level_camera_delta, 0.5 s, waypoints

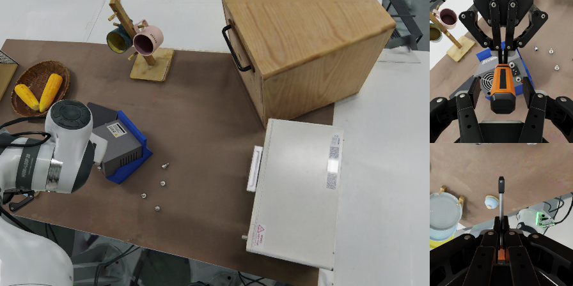R -573 679 233, -64 77 -2, 45 35 -82, 5. L -619 648 197, 62 53 58, 46 36 -81, 61. Camera 924, -17 92 35, 98 18 0

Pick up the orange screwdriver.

R501500500500500500495 L508499501500501500499
